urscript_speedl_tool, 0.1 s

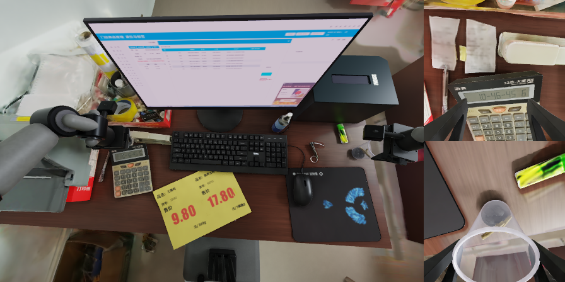R 535 568 126, -1 100 -1, 30 1 95, 67. L -328 544 152, -6 99 10, 100 6 2, 59. Camera 650, -3 96 27, 100 3 0

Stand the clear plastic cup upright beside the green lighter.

speedl(in_tool([-0.005, 0.003, -0.008, -0.03, -0.01, 0.05]), a=5) # right
rq_move(0) # right
speedl(in_tool([0.052, -0.077, 0.075, 0.04, -0.03, -0.41]), a=5) # left
rq_move(103) # left
